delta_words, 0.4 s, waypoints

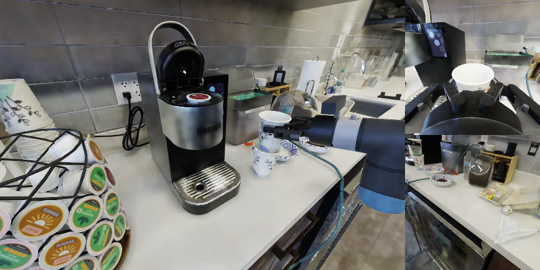R 216 205 450, -65 21 73, 75 0 66, 79. Camera 397, 0 47 88, 100 0 0

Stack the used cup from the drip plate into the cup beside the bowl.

R down 27 tipaway 0
